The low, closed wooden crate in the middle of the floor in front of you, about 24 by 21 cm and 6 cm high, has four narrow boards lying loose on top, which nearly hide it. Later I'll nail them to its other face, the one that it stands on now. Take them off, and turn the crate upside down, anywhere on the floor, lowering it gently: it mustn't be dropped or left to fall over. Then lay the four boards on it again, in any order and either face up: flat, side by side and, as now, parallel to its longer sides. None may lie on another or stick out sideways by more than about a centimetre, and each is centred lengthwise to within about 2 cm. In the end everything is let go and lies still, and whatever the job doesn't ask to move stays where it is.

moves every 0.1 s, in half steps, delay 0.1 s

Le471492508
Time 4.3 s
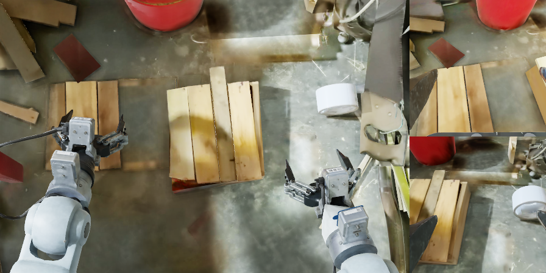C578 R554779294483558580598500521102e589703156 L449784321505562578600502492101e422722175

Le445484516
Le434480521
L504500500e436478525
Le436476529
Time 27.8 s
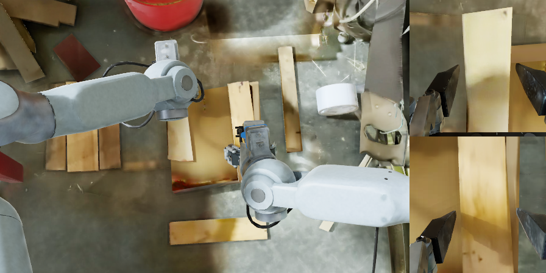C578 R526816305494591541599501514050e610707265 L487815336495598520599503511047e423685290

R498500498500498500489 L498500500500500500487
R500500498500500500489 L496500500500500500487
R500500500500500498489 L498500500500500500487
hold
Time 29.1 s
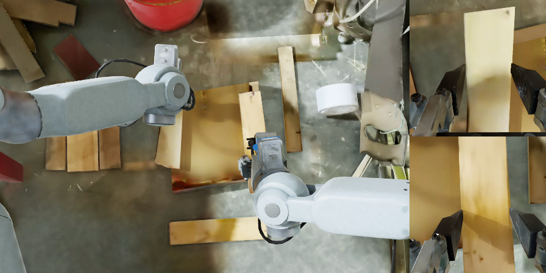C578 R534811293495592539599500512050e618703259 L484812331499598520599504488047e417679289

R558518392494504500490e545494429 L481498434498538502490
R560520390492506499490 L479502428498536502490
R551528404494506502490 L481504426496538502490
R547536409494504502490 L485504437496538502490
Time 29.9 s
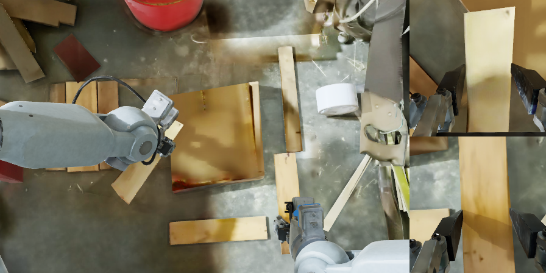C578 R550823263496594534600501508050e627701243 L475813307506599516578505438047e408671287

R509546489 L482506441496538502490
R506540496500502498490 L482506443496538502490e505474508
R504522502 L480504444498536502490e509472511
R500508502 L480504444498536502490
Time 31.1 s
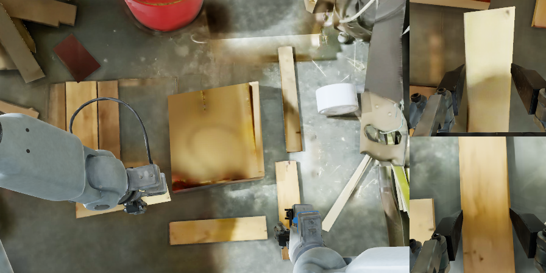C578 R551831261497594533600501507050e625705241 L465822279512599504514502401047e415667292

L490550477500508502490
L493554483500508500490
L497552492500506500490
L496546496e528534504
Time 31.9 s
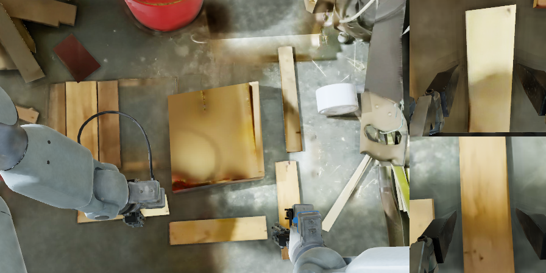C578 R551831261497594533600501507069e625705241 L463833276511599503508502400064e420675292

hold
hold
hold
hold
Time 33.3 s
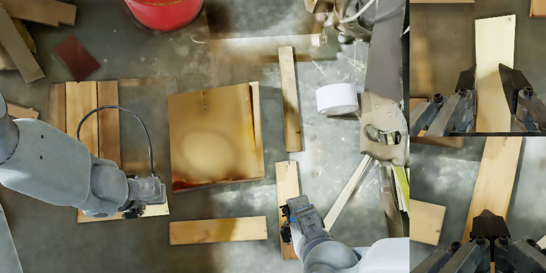C578 R551823269488591539590493543000e629698245 L465826280514599508507507401005e418669293

R498502530508466495500 L505494512513502493491
R499502538508464495500 L507498513511502493500
R499504538509464493500 L511500515511504491500
R501504538509466493500 L511502519513502491500
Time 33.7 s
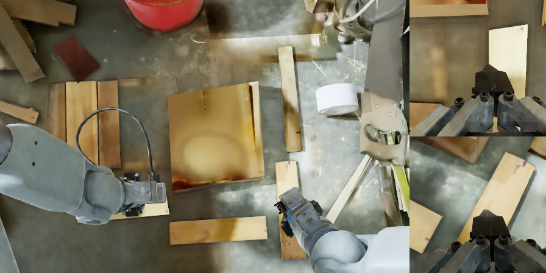C578 R551823277481589541576487564000e630696248 L468825284521596517506516401000e416670292

R500504532509464493500 L508504521513502493500
R500504530509464493500 L508506521513502493500
R502506530509464493500 L508508523513502493500
R502506532509464493500 L507508519513502493500
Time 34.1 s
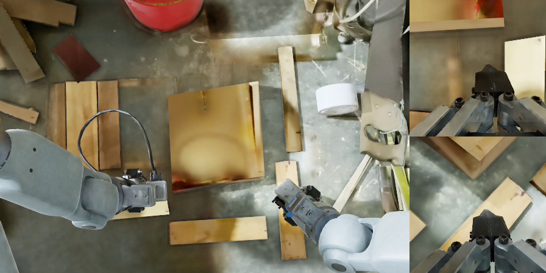C578 R550824283475588541558480579000e629693251 L470826288526594524506523403000e415672291

R500506532509464493500e499490512 L508508521513502493500
R498506532509464493500e497494512 L507510519511502493500
R498508532509466493500 L507508519513502493500
R497508534509466493500 L508510521511502493500
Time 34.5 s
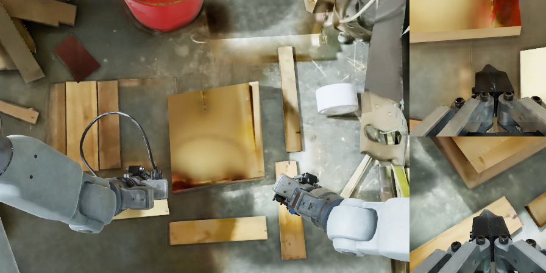C578 R550825291467587538532472591000e628691256 L473828293532589533506533406000e415676289

R496510530508464495500 L508512521508502495500
R493512534508464495500 L510514527508502495500
R493516536509466493500 L516512527506502494500
R489516535509468493500 L512512523506500496500
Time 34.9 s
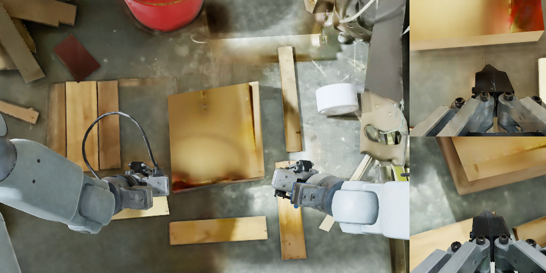C578 R547827299461586534507466594000e625691262 L475831298535586537506537407000e416680288

R490516531507470492500 L512510521506500496500
R494514522504478494500 L509508511
R497510516504486496500e492506505 L505506510
R502508504502492498500e498506496 L504502506
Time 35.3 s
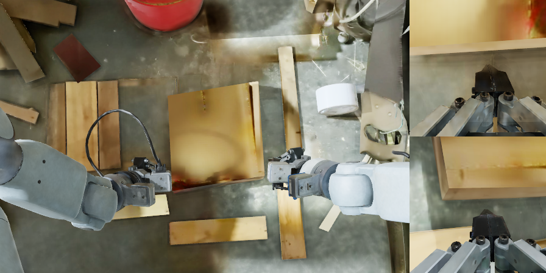C578 R546829303459586531493463593000e623691266 L477832300536585539506539408000e417682288

hold
hold
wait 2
Re510512475
Re518524447
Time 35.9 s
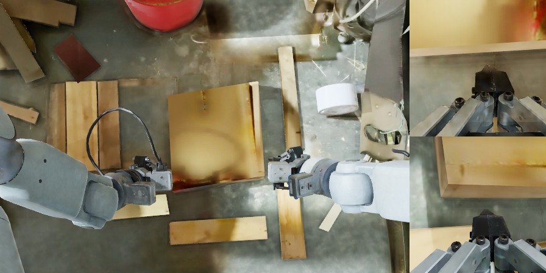C578 R545830303458586531491462592000e623693263 L477832301536585539506539408000e418682288

R506500500e519530433
R504500502e515534431
R506502500e512536425
R513506493e510540417
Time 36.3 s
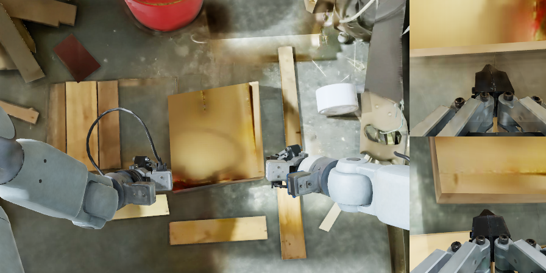C578 R544829304457585531492462592000e625698254 L477832301536585539506539408000e418682288

R520506496e507540412
R520502499
R520502501
R514502501e503514464
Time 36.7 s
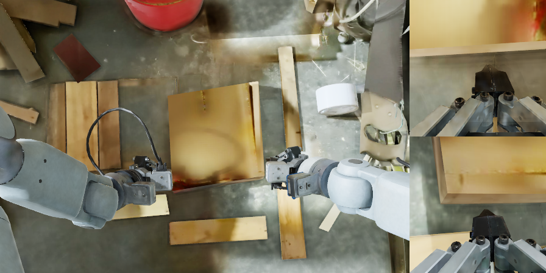C578 R545830304458585531493462592000e626702246 L477832301536585539506539408000e418682288

R508502501e500514468
R504500502
R504498502
R502500502
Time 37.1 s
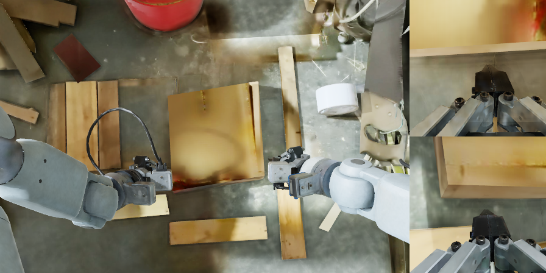C578 R546830304459586531492462592000e626703243 L477832301536585539506539408000e418682288

hold
hold
hold
hold
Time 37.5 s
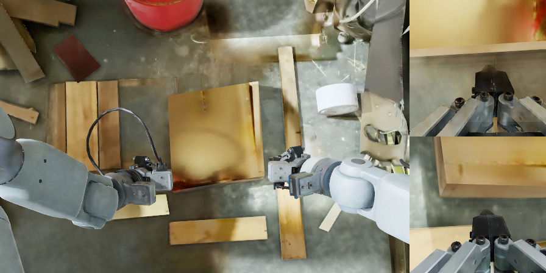C578 R546830304459586531492462592000e626704242 L477832301536585539506539408000e418682288

hold
R486500497 L512500501
R470500496 L528500502
R462494495 L536498501
R464492495 L536494501
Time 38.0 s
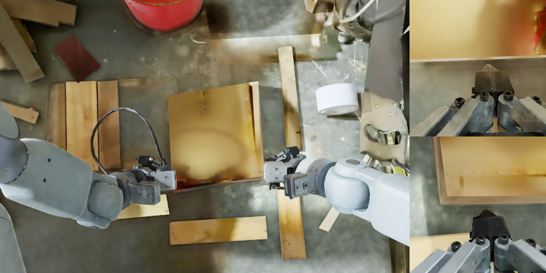C578 R543830303460586531492462592000e625705243 L480832301536585539506539408000e419683289

R466492495 L536492501
R458490495 L544488501
R456478495 L542478499502504494500
R454466493500498506500 L542468499503504492500
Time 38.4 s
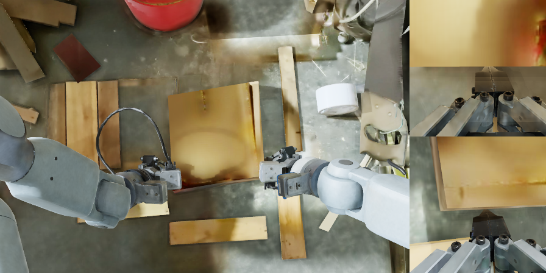C578 R543830304464588532492463593000e625705242 L481832301533586539506539408000e420682289

R451448490505496508500 L538450499507504492500
R445436488511496511500 L534440501513502493500
R443420480517496511500 L533424490517504493500
R440408471517494511500 L530412480519504493500
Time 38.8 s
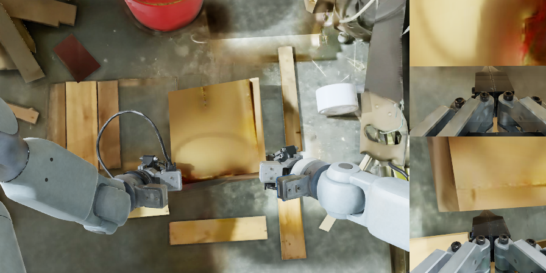C578 R543821304465585539493456589000e628702241 L481824301533583546506546412000e418679290

R436398467517494513500 L526402476519504493500
R436392467519494513500 L526400474519504493500
R436396465517494511500 L528402476519504493500
R439400463517494511500 L524406476519506493500
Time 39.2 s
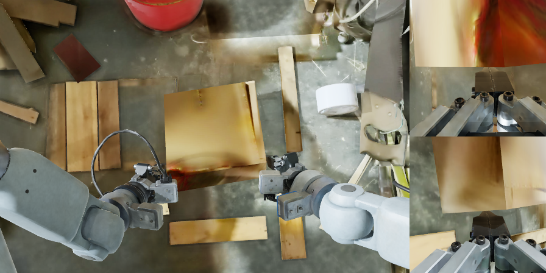C578 R540803301464578552493442581000e633695235 L478805298532575558505560420000e412673289

R439408463515494513500 L524412478517506493500e492476501
R441416461513494513500 L523418482515504493500e496478504
R444424468507494513500 L527428486511504493500
R446432470501492512500 L525436488505504492500
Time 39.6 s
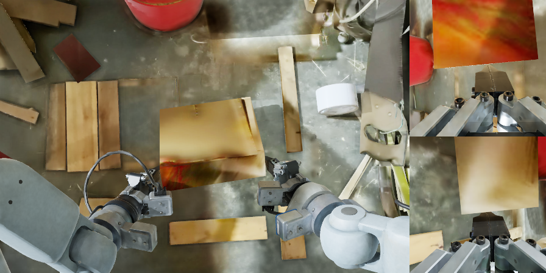C578 R538792297464573557493436577000e636691233 L476793294531571563504565424000e409667288

R449440478495494512500 L527444494499506492500
R453446484493494510500 L528450498495506492500
R457452491481494511500 L530458502483504491500
R458460493467496510500 L530466502471502490500
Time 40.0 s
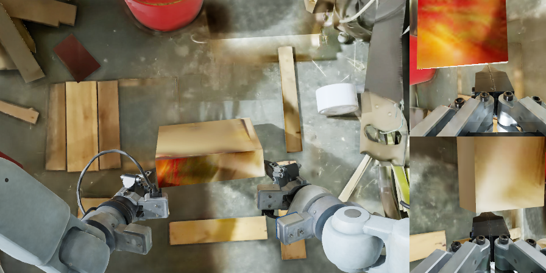C578 R538788295464578550493444582000e638688234 L476789292532576556504558419000e407658288

R458460503465496509500e494502522 L529466514467502489500
R457464507467496510500e490510527 L527470518467502489500
R457470511467496510500 L526474526469502490500
R459476515465496507500 L526480532471502492500
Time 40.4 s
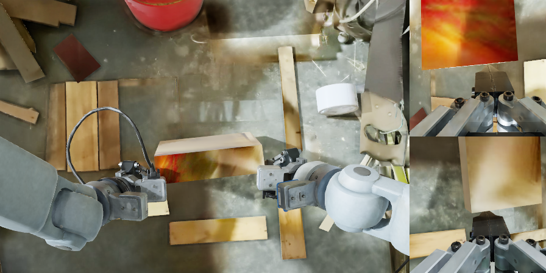C578 R537785295464589527494468595000e637687239 L475788291534588532506532406000e407643288

R462482521465496507500 L529482540471502492500
R466486526465496507500 L533484545469502490500
R466490532465496505500 L530486552469502490500
R465492536465496505500 L528490558471502490500e535488519
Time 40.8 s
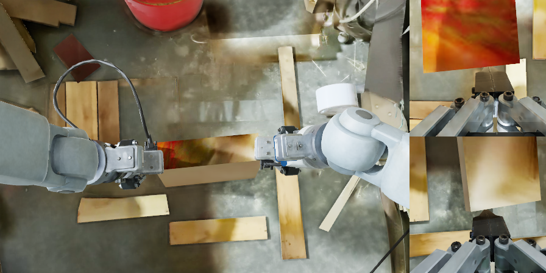C578 R537785300464593502494495600000e631691250 L475789293535594507507505400000e410636289

R467494544464498505500 L529492568471502490500e540502523
R469498546463498507500 L529494572469502490500
R468498554469498506500 L528498580475500492500
R470500558474498504500 L528500582481498493500
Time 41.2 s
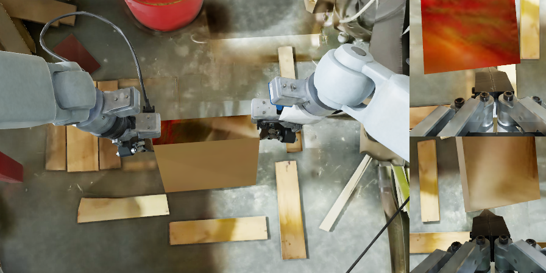C578 R536787309464591479495520598000e621694264 L473790303536592483506480402000e416638293

R471502564486498505500 L530500582493498491500
R473506568498498506500e454492557 L532502585501500492500
R477506566504498504500e462488547 L532500583507500492500
R477506566508498505500 L532502585511500493500
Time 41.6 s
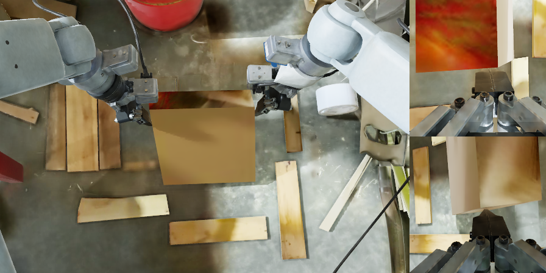C578 R535789323464590475495525597000e612694275 L472792318536591481507477403000e421645296

R473508568518498505500 L530506578521500494500
R471512570526496506500 L532510579529500494500
R467514566530496506500 L529514570531502494500
R465518562532498506500 L531520568531502494500
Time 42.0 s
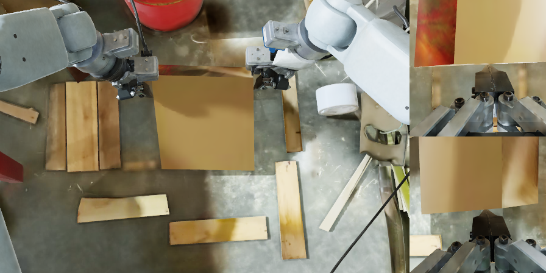C578 R535795340464593493495506600000e609695278 L472797336536593500507497400000e423649297

R466508532519496507500 L533510539518502495500
R464514529519496507500 L534516535520502496500
R463526545527496508500 L532528551528502496500e504534500
R458516525518496507500 L534520529518502495500e500530500
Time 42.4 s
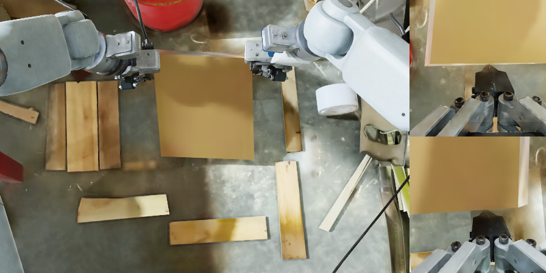C578 R534801349464593508495489599000e608698276 L472803345534593515506514401000e424654297

R459524515518496507500 L537526521519502493500
R460542523527494508500 L540542531529504494500
R459532507518494507500 L539532513517502493500
R459538487516494507500 L542534495515504493500
